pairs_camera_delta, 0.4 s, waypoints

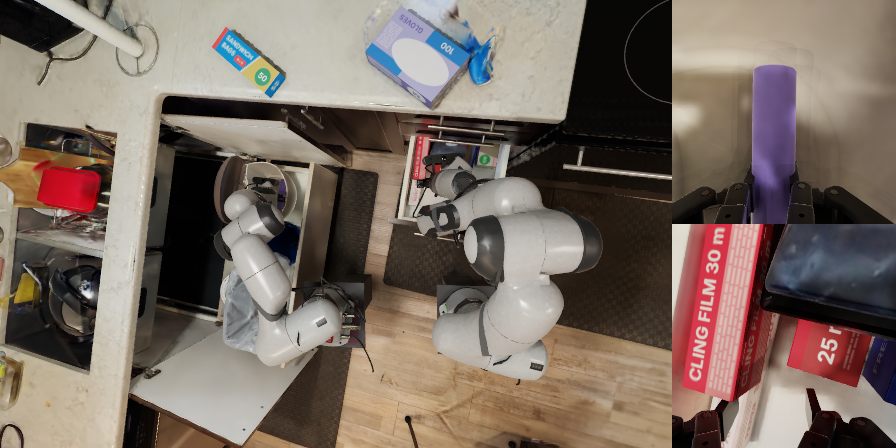R 347 -153 1262, 2 -14 99, 100 -7 -3, 59. L -267 -133 1691, 38 -11 92, 92 16 -36, 26. Camera 1775, -24 1 -97

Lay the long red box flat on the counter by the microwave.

R: position x=-4 y=-2 z=+1 rotation rx=-0.1 ry=-0.5 rz=-0.4 grip=+1 | L: position x=+2 y=+2 z=+6 rotation rx=-0.2 ry=-0.1 rz=-0.3 grip=-26
